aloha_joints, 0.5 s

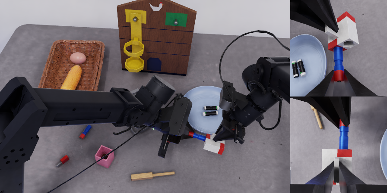R joints 6 100 76 -74 -33 -70, 275 -175 106, -20 51 -83, 93 -17 -33, 6. L joints -49 110 72 -10 23 60, 290 -104 92, 12 -73 -67, -87 24 -43, 13. Camera -131 -16 743, 64 5 -77, 9 -100 0
[-0.847, 1.915, 1.264, -0.170, 0.407, 1.047, 0.15, 0.113, 1.746, 1.331, -1.283, -0.571, -1.227, 0.07]

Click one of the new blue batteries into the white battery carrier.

[-0.893, 1.962, 1.321, -0.165, 0.375, 1.013, 0.00, 0.113, 1.746, 1.331, -1.285, -0.571, -1.227, 0.00]
